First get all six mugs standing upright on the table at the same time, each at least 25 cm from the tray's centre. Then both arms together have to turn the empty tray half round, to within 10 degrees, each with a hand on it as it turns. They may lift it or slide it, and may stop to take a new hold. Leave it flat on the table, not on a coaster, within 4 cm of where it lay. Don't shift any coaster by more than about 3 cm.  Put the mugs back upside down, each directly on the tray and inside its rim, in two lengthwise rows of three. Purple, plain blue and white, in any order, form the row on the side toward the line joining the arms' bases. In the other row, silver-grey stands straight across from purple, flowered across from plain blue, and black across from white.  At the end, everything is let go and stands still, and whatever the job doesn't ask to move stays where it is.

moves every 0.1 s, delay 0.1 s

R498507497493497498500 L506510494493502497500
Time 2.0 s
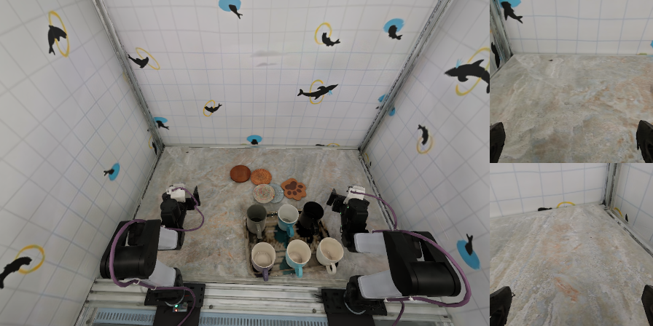C549 R603688375530527592595502469096 L433686381497519598600501503096

R496514494485495497500 L513519487486504495500
R496506493482492495500 L522515481484506492500
R495491497483489494500 L530507477484508490500
R496479498483488493500 L536505474483510489500
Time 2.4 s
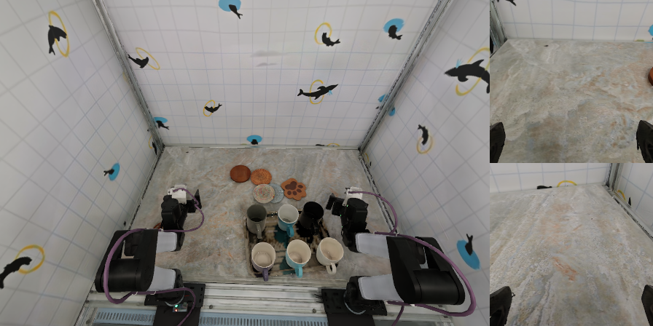C549 R603692373527538588596496472096 L436689378500528596600498501096

R495480496481486492500 L537506472481510489500
R491485488477484492500 L539506471478510489500
R489490482474483492500 L540501472478509488500
R482493474472480492500 L543496469476509488500
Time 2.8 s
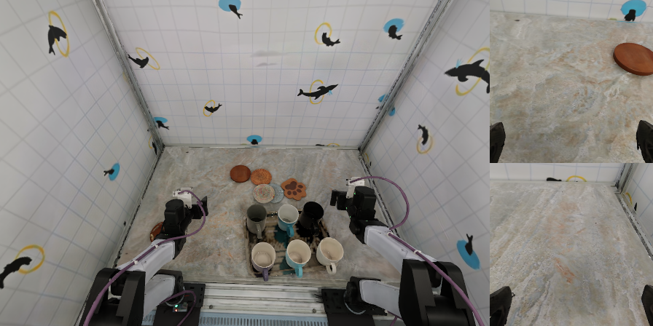C549 R602684374520550584598487484096 L447689369512542590599489492096

R478495468471478493500 L544496465474508489500
R473497461469475493500 L548494458471508491500
R468497457468473494500 L548493453469507493500
R466497454468471495500 L549492447469506497500
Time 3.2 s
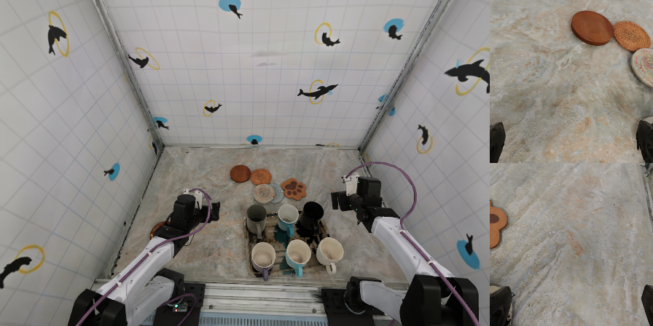C549 R597681368510569572598479506096 L463686359529560575596477482096

R463498451468469497500 L546492444469504500500
R464501451467469498500 L543496441469502506500
R464503452466470499500 L539498441470501510500
R466503455469472500500 L535498440474500515500
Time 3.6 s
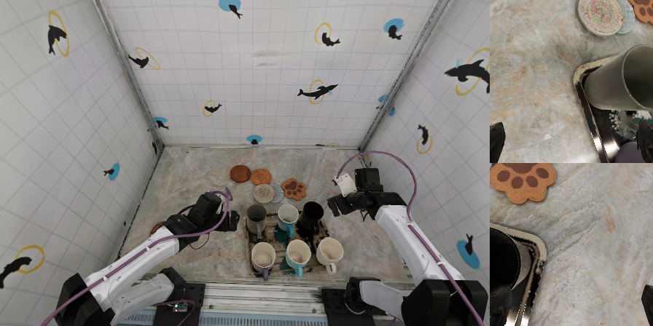C549 R587678359496586551591482537096 L483682342537578550593471476096

R469500458472474501500 L531497440478499518500
R475499465478479502500 L530497440483499520500
R479498472482483502500 L529497441488500522500
R485498478487488502500 L525496447493500521500
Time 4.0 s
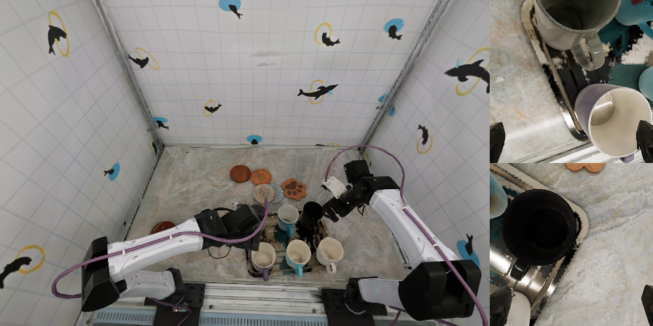C549 R579678351488595528580493560096 L500682322527592528594481471096

R490497483491492502500 L522495453497500520500
R493496487494495503500 L516494465500499516500
R494496489496497503500 L513494473501499514500
R494495492497497503500 L502494486502498510500
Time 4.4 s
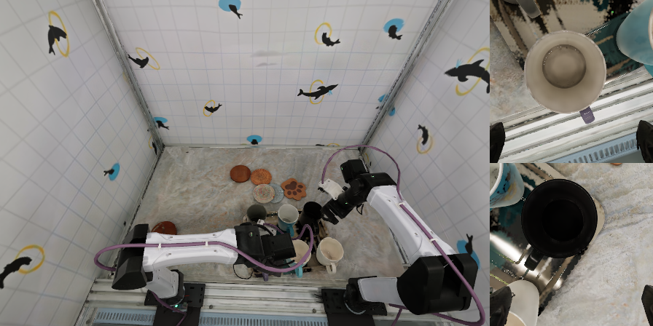C549 R577679349486597521576497565096 L512682305514597521594494465096

R495495492497497502500 L494494496503497508500
R495495492497497502500 L488494502503497506500
R495495492497497502500 L489494503503498505500
R495495492497498502500 L491494503503498504500
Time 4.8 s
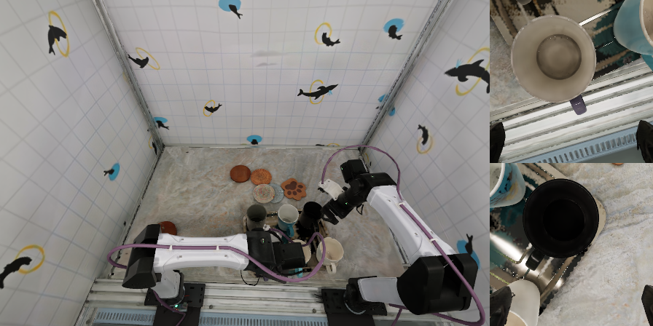C549 R577679349486597521576497565096 L514682302510597521594498466096

R495495493497498502500 L492494503503499504500
R496496494498498502500 L492493503503499504500
R496496494498498502500 L492494503503499504500
R496497495498498502500 L492494503503499504500
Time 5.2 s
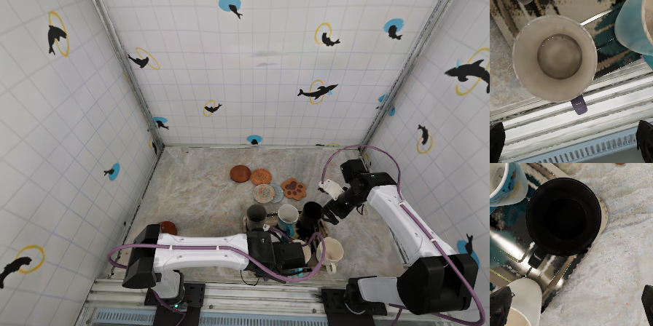C549 R577678348485597520576498565096 L513682302510597521594498467096

R496497495498498502500 L492494503503499504500
R497497495 L492493502503499504500
R497496495 L492493503503499504500
R497497495 L494495502502499503500
R497497495 L494496501502499503500
R497496496 L495496501502499503500
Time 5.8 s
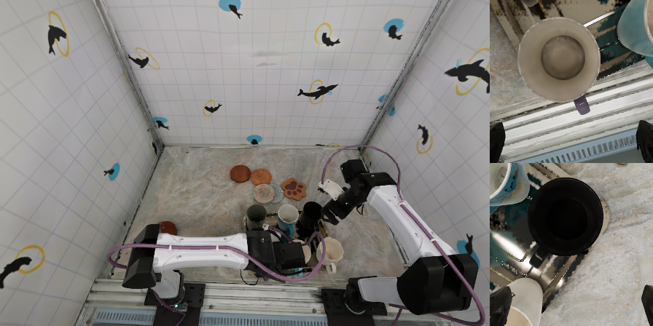C549 R576678348485597520575498566096 L513681302509597522594499467096

R497497496 L495496501502500503500
R497496496 L495496501502500503500
R497497496 L495497501502500503500
R497497496 L495497501502500503500
R497497496 L495497500
R497497496 L496497500
R497497496 L495497500
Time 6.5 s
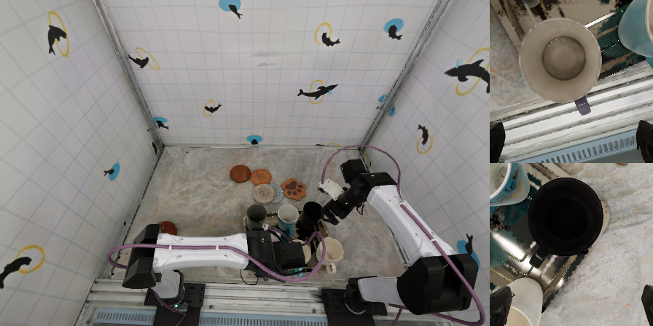C549 R576678348485597520575499566096 L513681303508597522595499467096

R497497496 L495497501
R498498497 L495497501
R499499498 L495497501
L495497501
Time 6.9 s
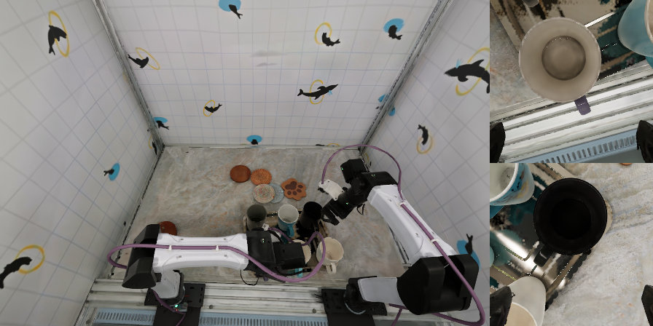C549 R576678347483597519575500566096 L513681302508597522594499467096

L495497501
L496497500
L497498500
hold
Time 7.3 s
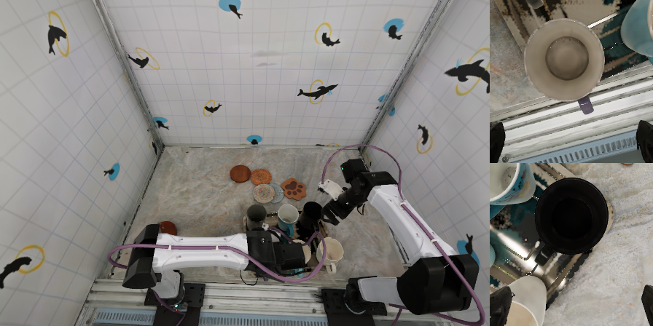C549 R576678347483597518575500566096 L512680303507597524594501467096

hold
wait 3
R495512508502502501500 L505510505500501498500
R490524517504504502500 L509520509501502497500
R487533518503503502500 L509526512501502497500
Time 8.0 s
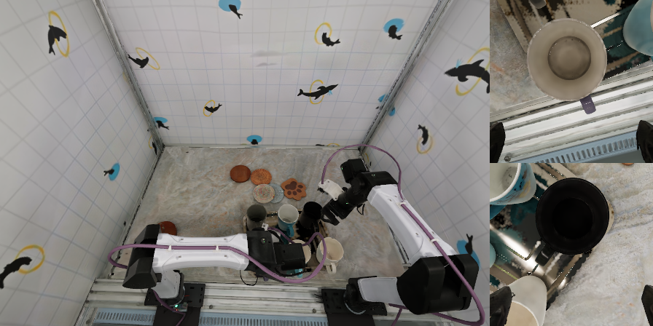C549 R575678347483597519574500567096 L512681303507597524594502467096

R486537519503504502500 L506530513501503498500
R486534519504504502500 L506528515
R487532519504504502500 L506527515501502497500
R488532518504504502500 L506527515
